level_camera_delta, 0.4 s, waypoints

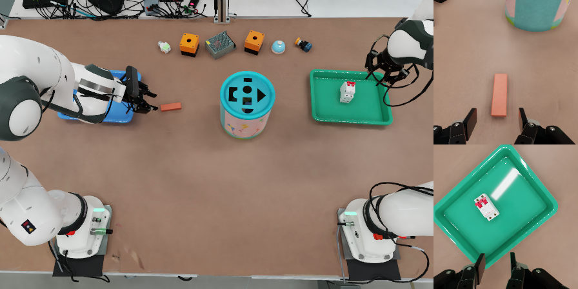R 539 781 543, 0 100 0, 72 0 -70, 38. L -282 955 562, 64 76 11, 16 1 -99, 61. Camera 1024, -2 93 36, 100 2 0

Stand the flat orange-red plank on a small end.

R500500500500500500501 L527551506501500492499
